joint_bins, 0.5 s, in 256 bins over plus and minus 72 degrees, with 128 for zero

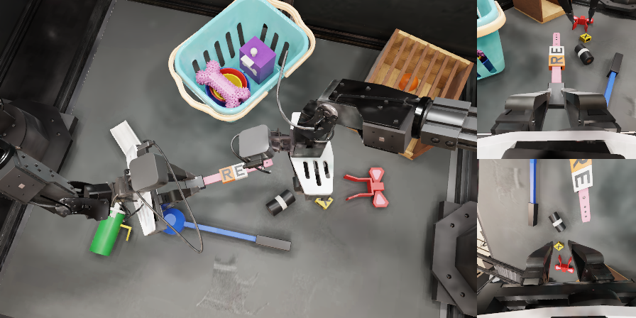R joints -15 11 16 15 67 -38, 47 -97 88, -26 1 -96, 93 28 -25, 39. L joints -22 4 54 99 42 -138, 1 91 72, 41 -71 -58, -86 -50 1, 23. Camera -115 -29 700, 28 8 -96, 24 -97 -1

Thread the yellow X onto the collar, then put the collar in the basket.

121 114 159 140 106 42 143 128 128 128 128 128 128 0
